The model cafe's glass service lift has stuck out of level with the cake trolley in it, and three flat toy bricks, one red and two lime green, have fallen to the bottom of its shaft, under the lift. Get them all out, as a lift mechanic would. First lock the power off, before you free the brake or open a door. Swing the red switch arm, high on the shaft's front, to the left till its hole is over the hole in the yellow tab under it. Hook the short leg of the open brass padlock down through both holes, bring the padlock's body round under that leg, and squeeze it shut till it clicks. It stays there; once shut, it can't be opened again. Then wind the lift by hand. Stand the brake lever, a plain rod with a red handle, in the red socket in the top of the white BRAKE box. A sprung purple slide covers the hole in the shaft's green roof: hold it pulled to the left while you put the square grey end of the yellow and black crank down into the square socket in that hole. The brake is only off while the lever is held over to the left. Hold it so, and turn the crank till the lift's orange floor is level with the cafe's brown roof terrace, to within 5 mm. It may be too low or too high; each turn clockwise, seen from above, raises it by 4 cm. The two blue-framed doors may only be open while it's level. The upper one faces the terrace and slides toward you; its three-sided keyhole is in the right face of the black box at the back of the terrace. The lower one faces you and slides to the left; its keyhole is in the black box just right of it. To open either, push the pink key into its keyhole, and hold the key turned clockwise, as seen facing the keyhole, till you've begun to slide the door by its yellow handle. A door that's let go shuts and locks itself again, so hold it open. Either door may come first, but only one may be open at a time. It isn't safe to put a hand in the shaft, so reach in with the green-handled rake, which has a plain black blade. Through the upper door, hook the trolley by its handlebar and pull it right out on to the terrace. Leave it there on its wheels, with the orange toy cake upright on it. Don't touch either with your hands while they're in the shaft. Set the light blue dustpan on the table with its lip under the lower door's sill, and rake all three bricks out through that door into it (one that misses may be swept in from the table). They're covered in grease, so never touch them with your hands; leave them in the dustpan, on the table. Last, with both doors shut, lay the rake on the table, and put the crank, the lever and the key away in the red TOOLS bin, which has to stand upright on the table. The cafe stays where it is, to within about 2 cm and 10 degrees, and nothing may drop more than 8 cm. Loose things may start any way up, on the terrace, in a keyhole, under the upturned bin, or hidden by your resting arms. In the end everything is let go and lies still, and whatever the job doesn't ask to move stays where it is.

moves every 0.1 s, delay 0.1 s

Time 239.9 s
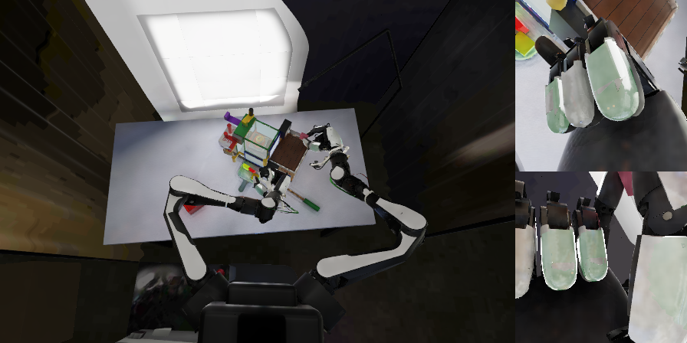C570 R550747378413494548452496413013 L504759340440564547579539548030

R482502498499496500492
R482502498500496500492
R481502498500496500492
R483503497499496500492
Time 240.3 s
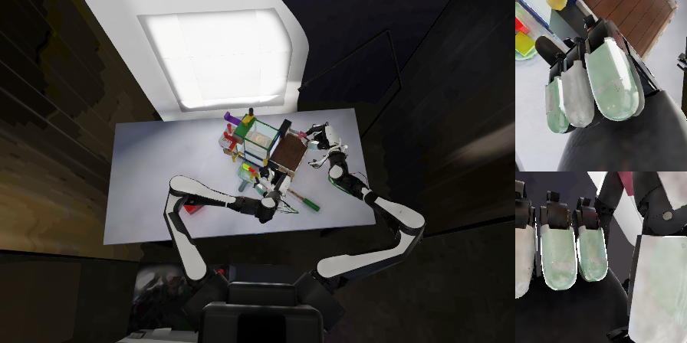C570 R549747380413494549451496413013 L504759340440564547579539548030

R483503496499496501492
R483503495499495501492
R483503495499495501492
R484503495499496501492
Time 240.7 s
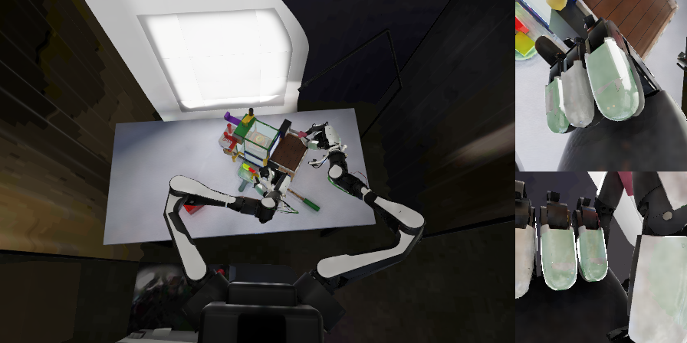C570 R549747380413494549451497413013 L504759340440564547579539548030

R483503495499496501492
R483503495499496500492
R483503494499495500492
R483502494499495501492
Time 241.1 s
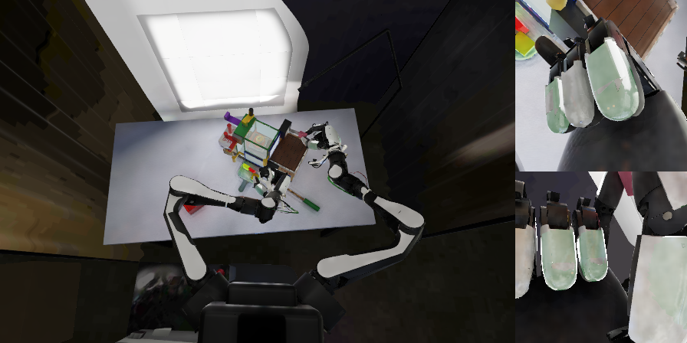C570 R549747380413494549451497413013 L504759340440564547579539548031

R484503494498495501492
R484503495498495501492
R484502495499496501492
R485503494499496500492
R486503494499496500492
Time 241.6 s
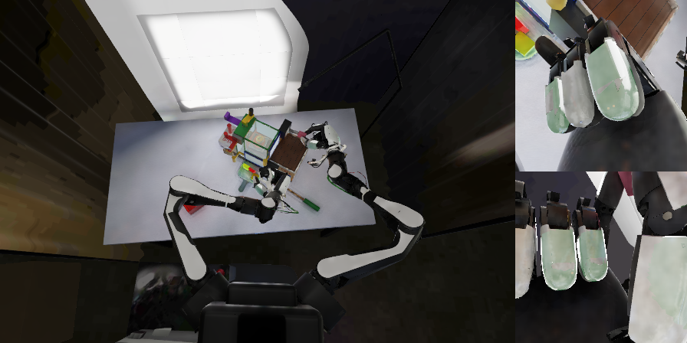C570 R548747380413494549451497413013 L504759340440564547579539548031

R487503494499496500492
R487503494499496500492
R487503494499496500492
R487503494499496500492
R487503494499496500492
R487503494499496500492
R488503494499496500492
R490503495499496500492
R491502495499496500492
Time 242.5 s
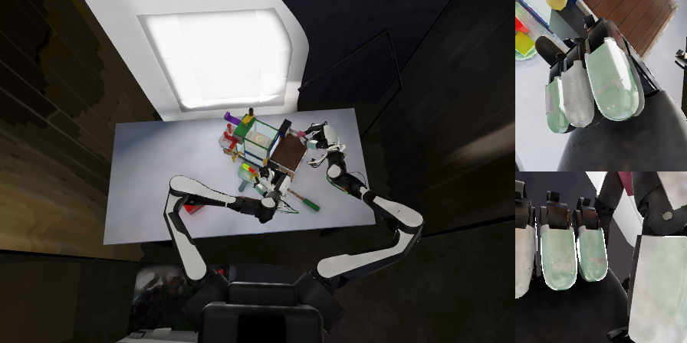C570 R548747381413494549451497413013 L504759340440564547579539548031

R491502495498497500492
R490503495498497501492
R490502495499497501492
R491502495499496500492
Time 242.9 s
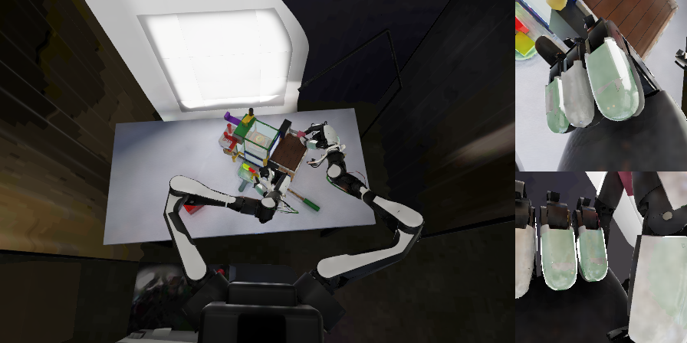C570 R548747381413494549451497413013 L504759340440564547579539548031

R491502495499496500492
R491502495499497500492
R491503495498497501492
R491502495498497501492
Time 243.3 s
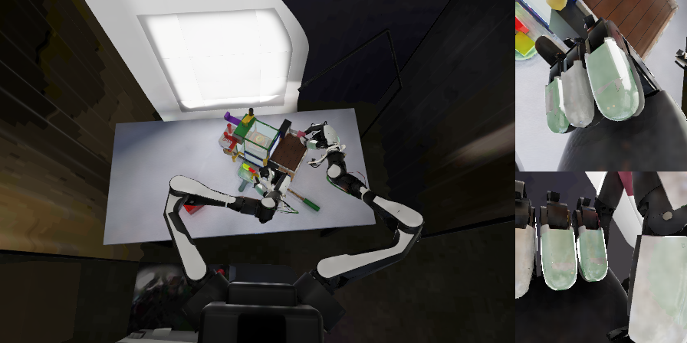C570 R548747381413494549451497413013 L504759340440564547579539548031

R491502495499497500492
R491502495499496500492
R491502495499496500492
R491502495499497500492
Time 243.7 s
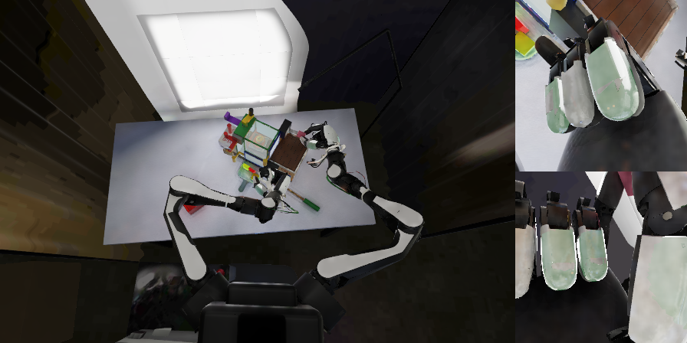C570 R548747381413494549451497413013 L504759340440564547579539548031

R491502495499497501492
R488503496498496501492 L509493503501499498508
R485503498498496502492 L519486506502499496508
R482503499498496502492 L522479511503499494507
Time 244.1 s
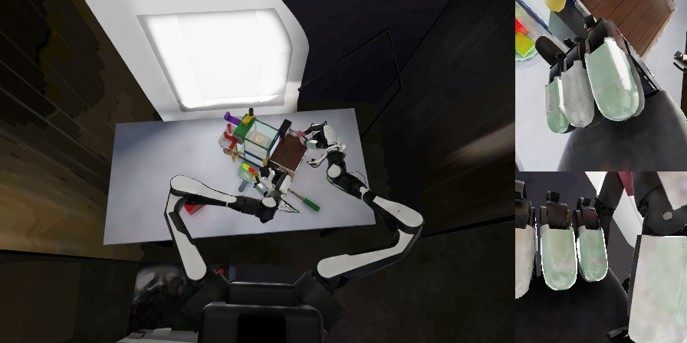C570 R548747381413494549451497413013 L505757340439564547578538549032

R481504500498496502492 L520476514503499494506
R481503500498495502492 L511478519503498494505
R481503499498495502492 L504481522504498493505
R484503498499496502492 L500489515502499496505
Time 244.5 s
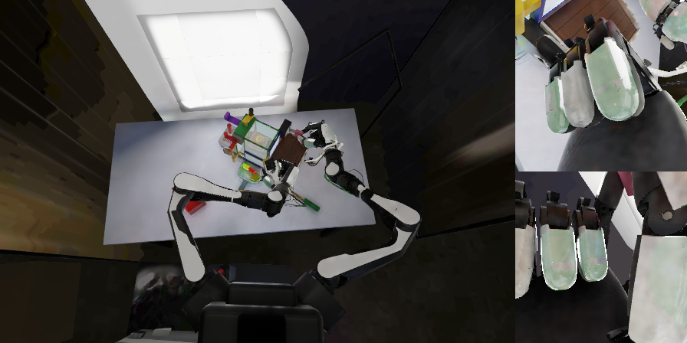C570 R545747382413492548452495412013 L512749346445567549581529551033

R486503496496496503492 L494499511501499499505
R488503496492496504492 L492505511500499499505
R488501496489496506492 L490509510500499500505
R488498496488496507492 L489511508
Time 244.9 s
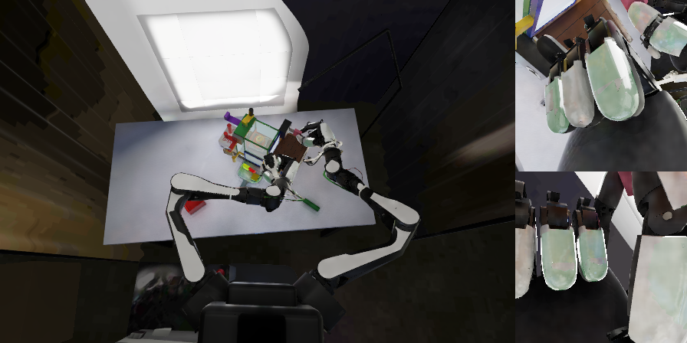C570 R544748383413491549452487413013 L512748350447569549581526552033

R488498497492495505492 L492509505
R489497497494495504492 L494507503
R489498497493496504492 L495507503
R488497497494496504492 L494508503
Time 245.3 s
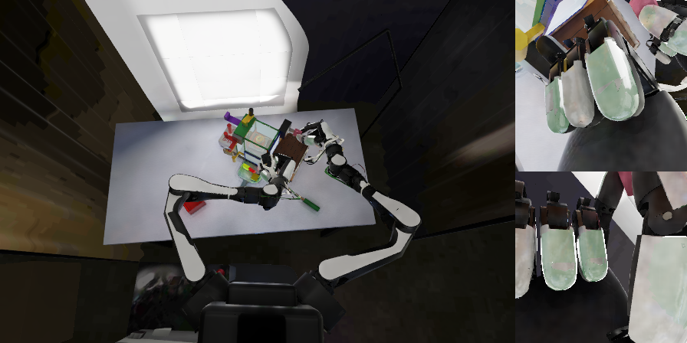C570 R544748383414491550454473415013 L509751352446568550581526552033

R488497497496496504492 L495507502
R489497498493496505492 L496504502
R489497498490496506492 L497501502
R490495500491497507492 L498500501500500500465
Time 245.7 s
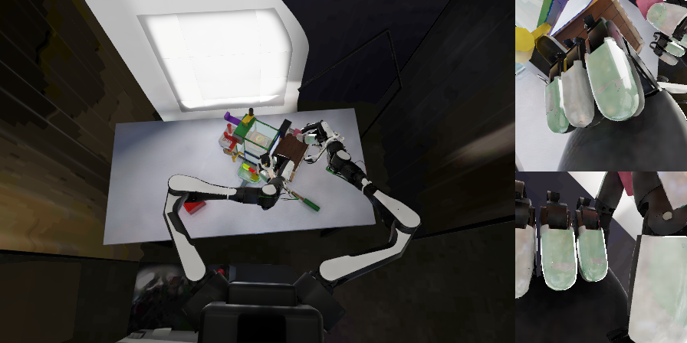C570 R544748383414491551456461419013 L508753353446568549581526552033

R490495500491497507492 L498500501500500500465
R491495501489497508492 L498500501500500500479
R491495502488498508492 L497500501500499500490
R492495503488498508492 L497500501500499500490
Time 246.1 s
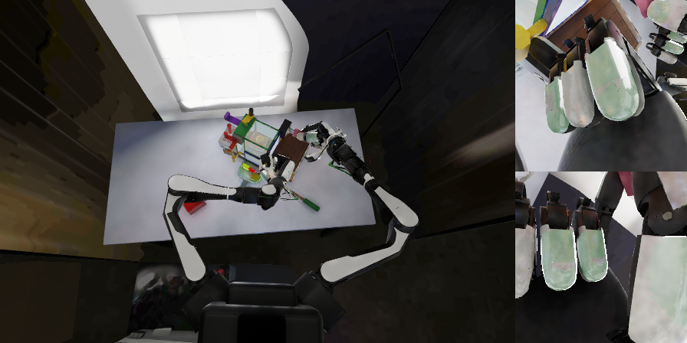C570 R544748383415492551461444427012 L509753352447569550582526551015

R492496503488499508492 L496500501500499500490
R493497503490499507492 L496500501
R493497503492499506492 L497500501
R492497503495500504492 L497499502
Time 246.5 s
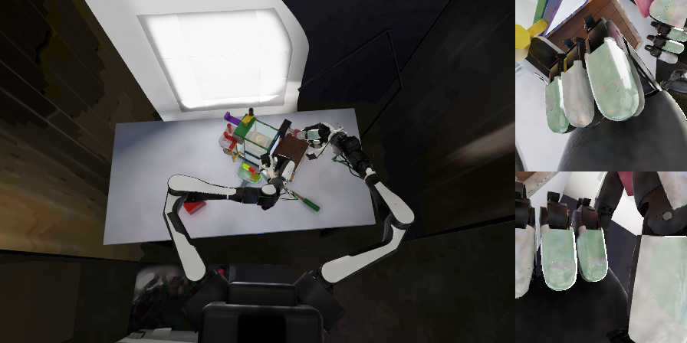C570 R544748383415492551468430436012 L509753352447569550582526551015

R492498502 L496500501
R492498501 L496500501
R492498502 L497500501
R492498501 L496500502
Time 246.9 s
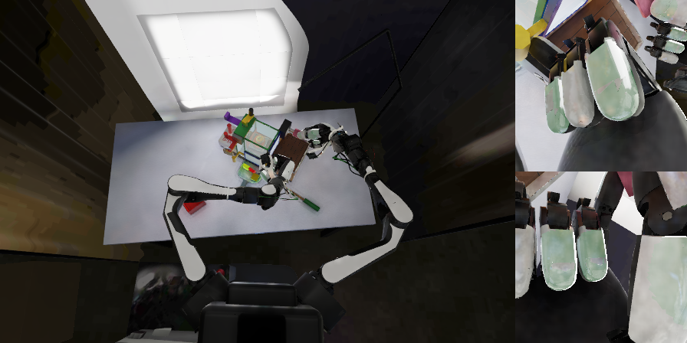C570 R544748383415493552469427439012 L509753352447569550582526551015

R492498501 L496500501
R492498501 L497500501
R492498501 L497499501
R492498501 L496500501
R492498501 L496500501
R492498501 L497500501
R492498501 L496500502
R493498501 L496500501
R493498501 L494500495
R493499501 L490499489
R493499501 L487500486
R493498501 L486500484
R492498501 L485499483
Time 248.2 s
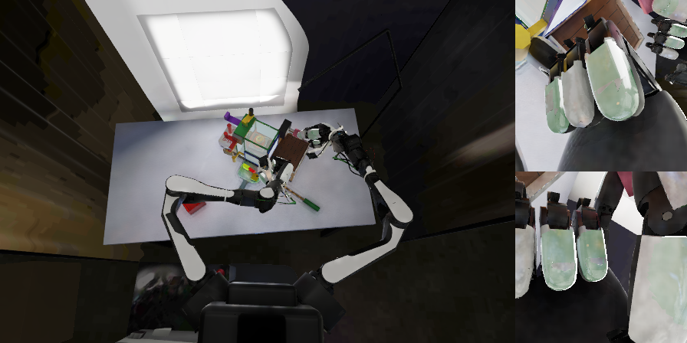C570 R544748383415493552469427439012 L508753349448569550582525551015

R492498501 L485499482
R492498501 L483499479
R492498502 L482499477
R493498502 L482499476
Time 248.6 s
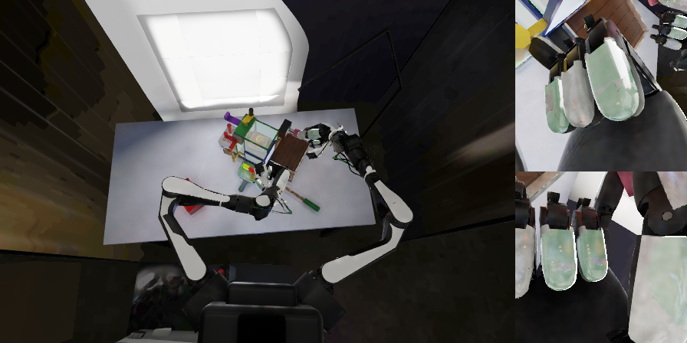C570 R544748383415493553469427439012 L504753342448569550582525551015

R493498501 L482499477
R492498501501499501536 L482499477
R492498501501499501536 L482499477
R492498501501498501526 L486499485
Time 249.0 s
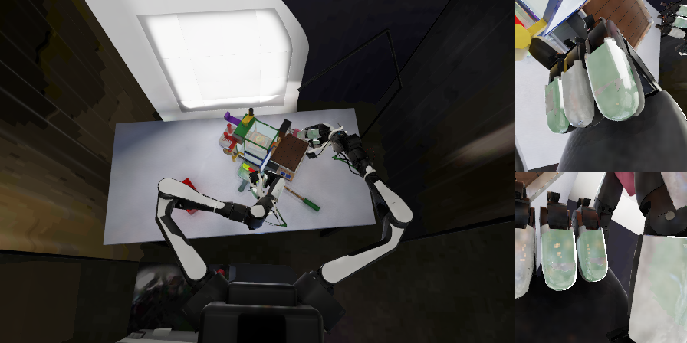C570 R543748383416492553469427439020 L499753334448569550582524551015

R497500500501498499516 L490499493
R500500500501499499510 L493499498
R502500500501500499508 L493499499
R503500500501500499506 L493500499
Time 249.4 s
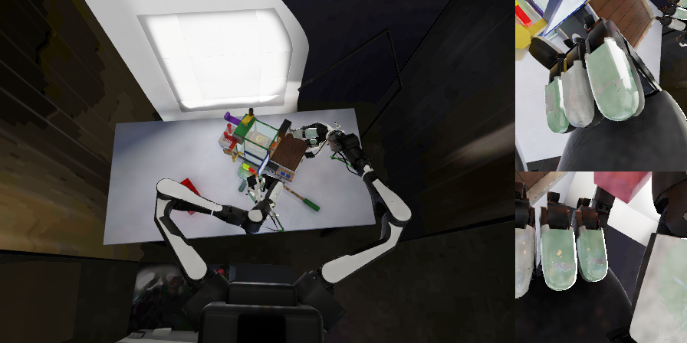C570 R541747383415491552471427438036 L498753331448570550582525551015

R506500498504500498505 L494500499
R507500496508500496505 L494499500
R511500493513499493505 L493499500
R515502489515499491505 L494500500
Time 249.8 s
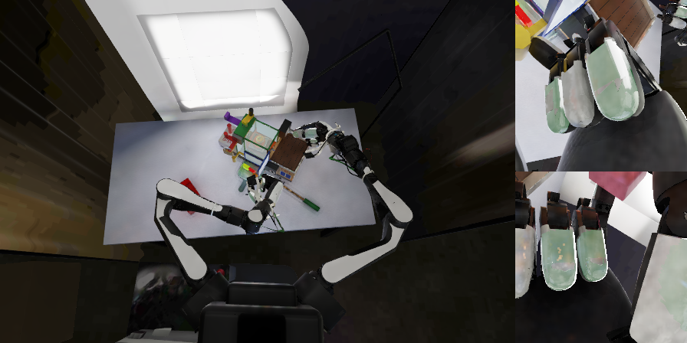C570 R541746384415489551468433433036 L498753331448570550583524551015

R513503490510499494505 L493500499
R512504489508499495505 L493499499
R512503492509500494505 L494499500
R511504491508499494505 L494500500
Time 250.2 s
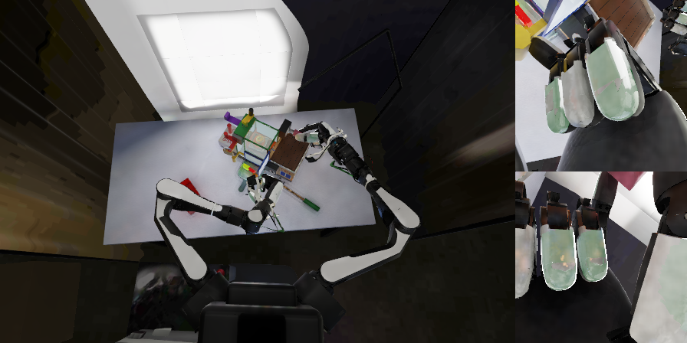C570 R544746381414488549464447424037 L498753331448570550583524551015

R511504491507499494505 L493500499
R511505491507499494505 L494499500
R509504493505499495505 L494499500
R508505493503499496505 L494500499
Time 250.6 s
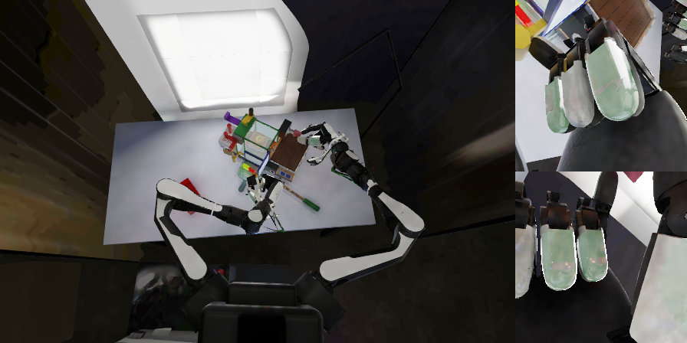C570 R546747379413488548461457418037 L498753331448570550583524551015

R507504495504500496505 L493500499
R505503495503499497505 L493499500
R504504496500499497505 L494500500
R504502498500499498505 L494500500
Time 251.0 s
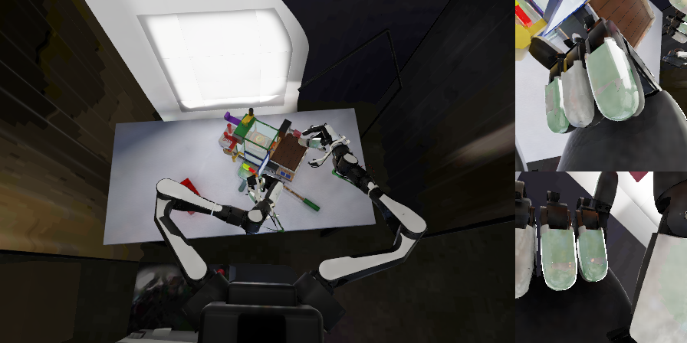C570 R547747378412489547460462417037 L498753331448570550583524551015

R503500499 L494499500
R503500499 L494499499
R503501499 L494500500
R503501499 L494500500
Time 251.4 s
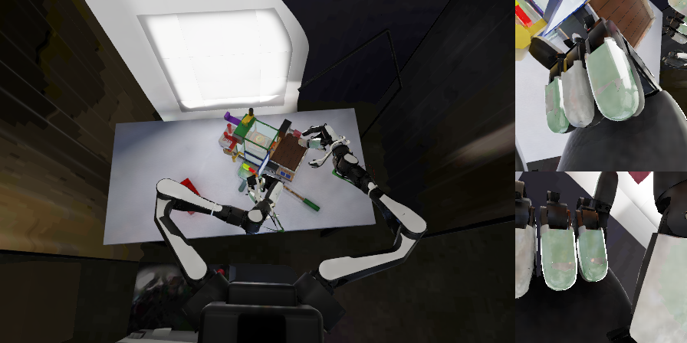C570 R547747378412489547460462417037 L498753331448570550583524551015

R503501499 L493499500
R503501499 L493499500
R503500499 L494500499
R503500499 L494500499
R503500500 L494499500
R502500500 L494499500
R502500499 L494500499
R511503489500500496500 L493500499
R520507479500501493500 L494499500
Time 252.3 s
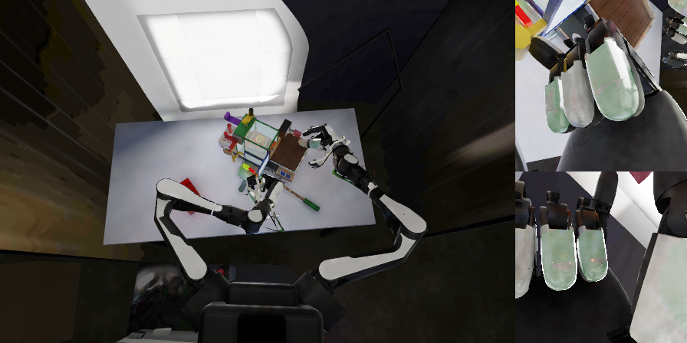C570 R547748377412490546461462416037 L498753331449570550583524551015

R522511470500501489500 L494499500
R522514465500501485500 L493500499
R519514464500502486500 L493500499
R514517464499501486500 L494499500
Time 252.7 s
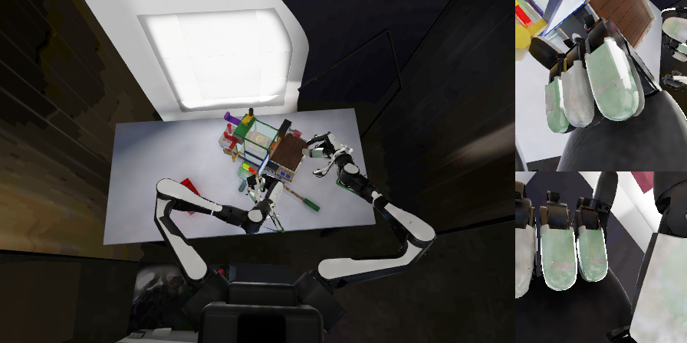C570 R552751367412501547456468417037 L498753331449570550583524551015

R512522464498501485500 L494499500
R511524465498501485500 L493500499
R508517476499500490500 L493500499
R508518476498500490500 L494499500
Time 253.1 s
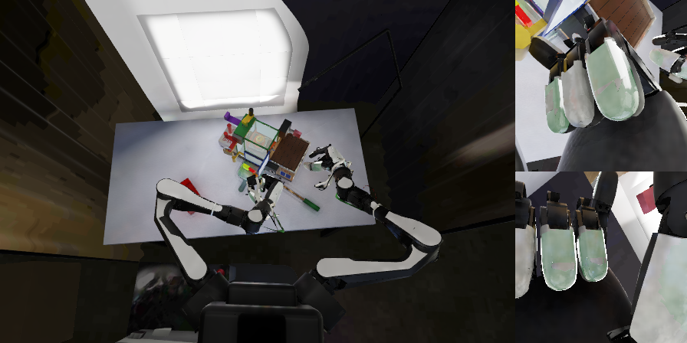C570 R553758355413515548450474417037 L498753331449570550583524551015

R510521472498500487500 L494500500
R510525467498500486500 L494500500
R507518476498500491500 L494499500
R508520474498499490500 L494499499
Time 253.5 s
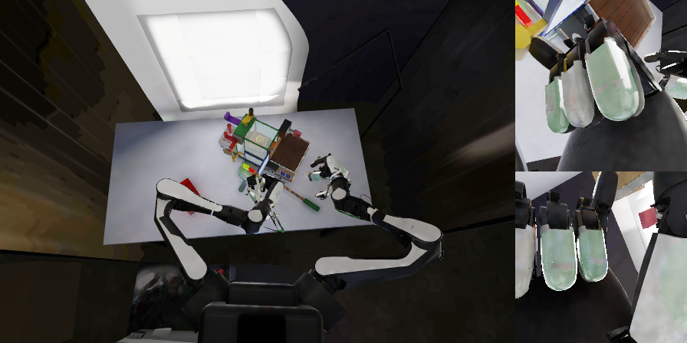C570 R555765347417527548446480418037 L498753331449570550583524551015

R510520471499499488500 L493500500
R511525464497499486500 L493500500
R507519473497499491500 L494499500
R507519473498499491500 L494499499
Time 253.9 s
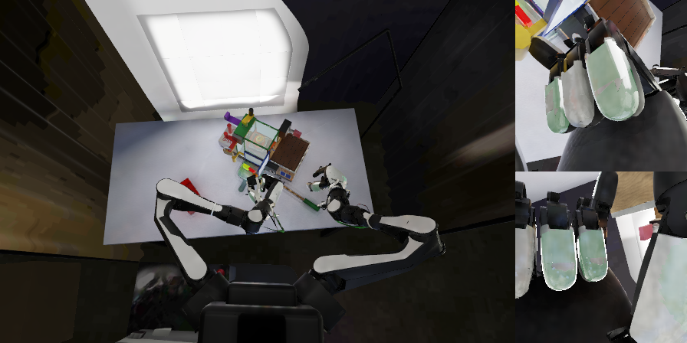C570 R558771338421538548444486419037 L498753331449570550583524551015

R509522470499499489500 L493500499
R510526464497499487500 L494500499
R506521472496499491500 L494499500
R504519473497498492500 L494499500
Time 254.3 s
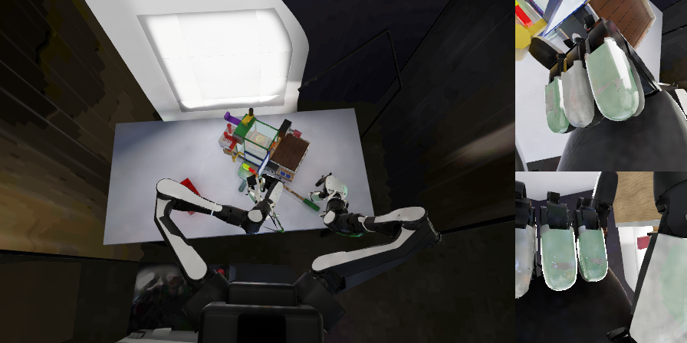C570 R561777329427547549442493419037 L498753331449570550583524551015

R505517475498498492500 L494500500
R506518474497499492500 L493500499
R504517476497499493500 L493500500
R503514480498499494500 L494499500
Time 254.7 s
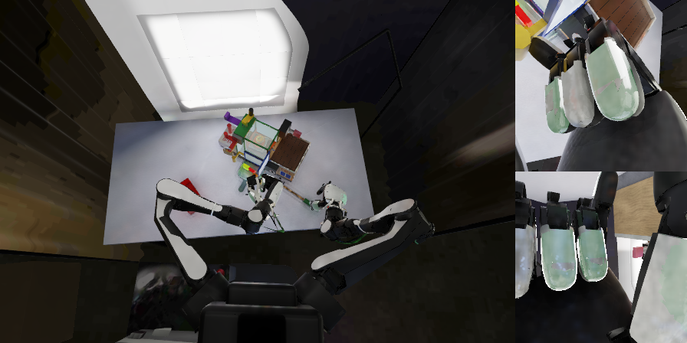C570 R563782321431554548442498419037 L498753331449570550583524551015

R501509487498499497500 L494499499
R497509492498499498500 L494500499
R495508497 L493500500
R493508499 L494499500
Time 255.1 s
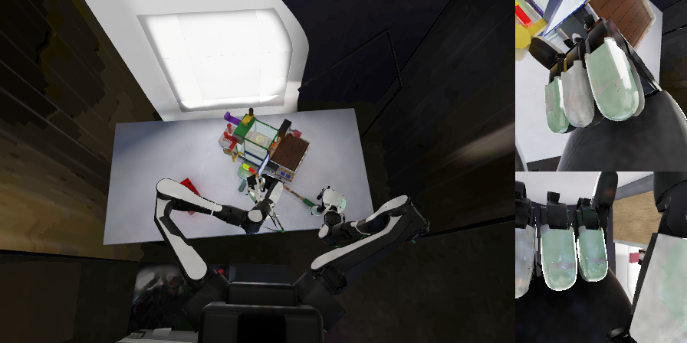C570 R563785317433558547442499419037 L498753331449570550583524551015

R494508500499499499500 L494499500
R494507501 L494500499
R494507501 L494500499
R495506501500500499500 L494500500
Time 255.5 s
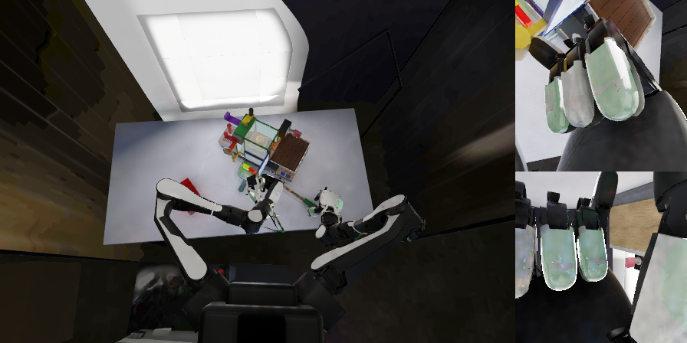C570 R561788317433559546442498418037 L498753331449570550583524551015

R497504500 L494500500
R498501501 L494499500
L494499500
L494500499
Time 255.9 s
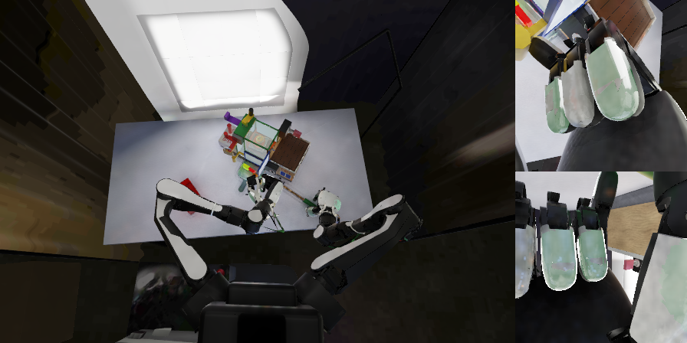C570 R559789317434559546442498419037 L498753331449570550583524551015

L493500499
L494499500
L494500499
L494500499
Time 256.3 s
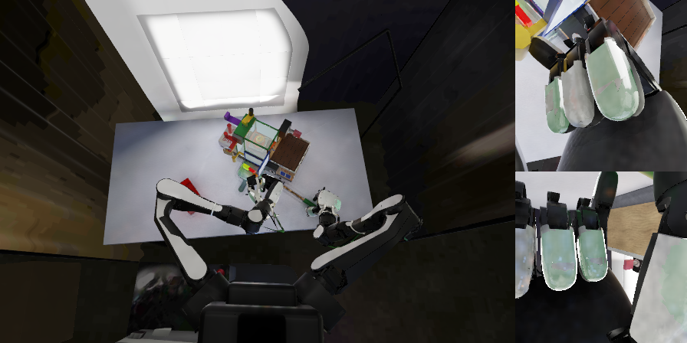C570 R560789317434559546442499418037 L498753331449570550583524551015

L494499500
L494499500
L494500499
L493500499
L494499500
R495504504 L494499500
R491509509 L494500500
R486511511 L493500499
R483512511500499502500 L494500499
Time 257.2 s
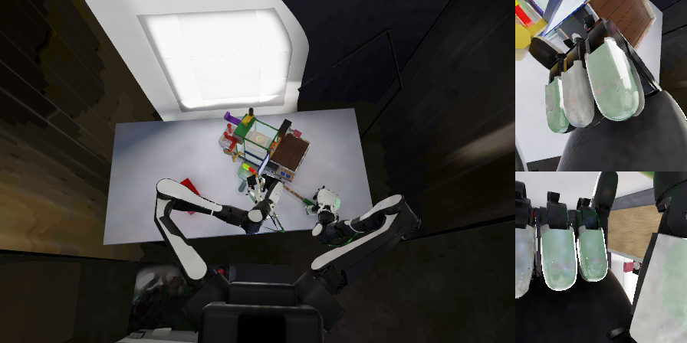C570 R559791320435561546442500419037 L498753331449570550583524551015

R486508506500498502460 L494499500
R491504502500499502460 L493499500
R496502500500500501477 L494500500
R498501500500500500486 L493500499
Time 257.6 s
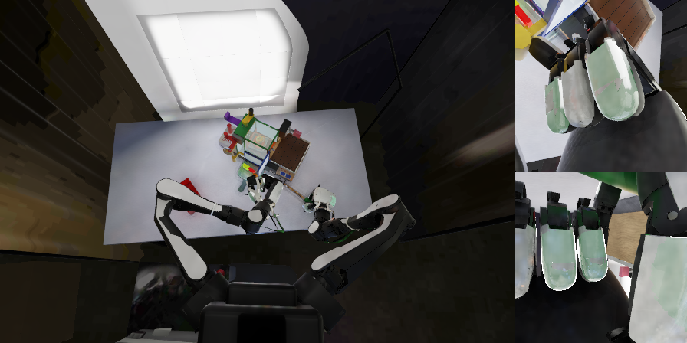C570 R556793322434560546443500418018 L498753331449570550583524551015

R498501499500500500486 L494499500
R498501499500500501486 L494499500
R498491499 L493500500
R499481499 L493500499
